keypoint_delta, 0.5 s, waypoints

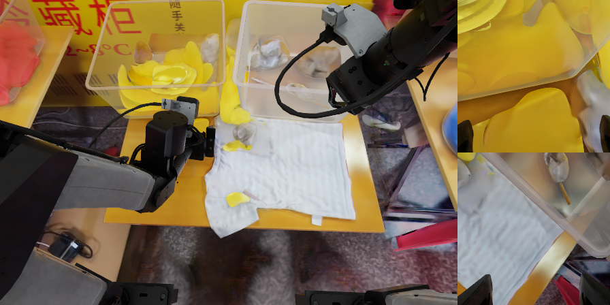R 193 331 282, -5 94 35, 81 -17 56, 64. L -98 519 332, 15 53 83, 99 -1 -17, 90. Camera 551, -2 89 45, 100 2 0

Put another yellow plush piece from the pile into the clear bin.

R500500500496501497504500502 L497506504504505495495505497
